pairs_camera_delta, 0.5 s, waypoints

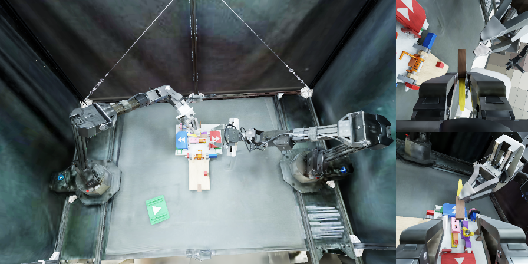R 56 16 943, -89 -5 45, 9 -99 7, 41. L -3 9 956, 61 78 16, 33 -6 -94, 11. Camera 1036, -2 -43 -90

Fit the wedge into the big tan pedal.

R: position x=-6 y=+2 z=+11 rotation rx=-0.9 ry=-0.3 rz=-0.5 grip=+1 | L: grip=-11
